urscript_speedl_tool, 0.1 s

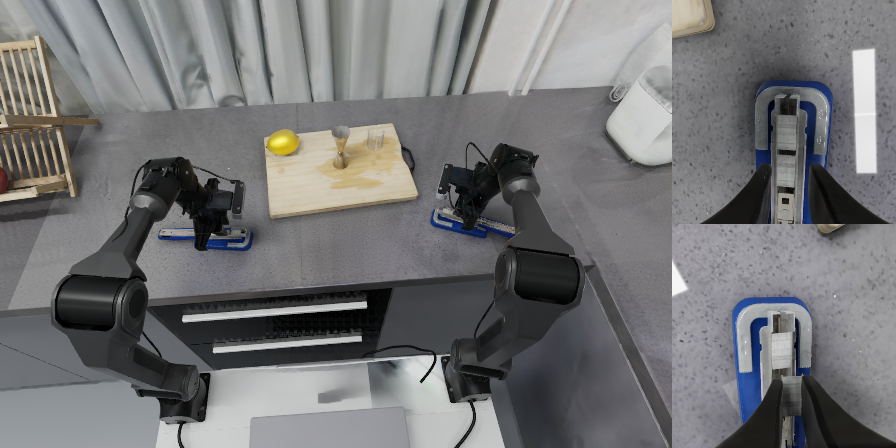R 285 723 532, -11 96 25, 31 -21 93, 11. L -261 718 476, 14 98 14, -3 15 -99, 19. Camera 781, -1 83 56, 100 1 0

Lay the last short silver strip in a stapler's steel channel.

speedl(in_tool([0.001, -0.004, -0.004, 0.00, 0.00, 0.00]), a=5) # right
rq_move(255) # right
speedl(in_tool([0.000, 0.000, 0.000, 0.03, -0.01, 0.01]), a=5) # left
rq_move(207) # left
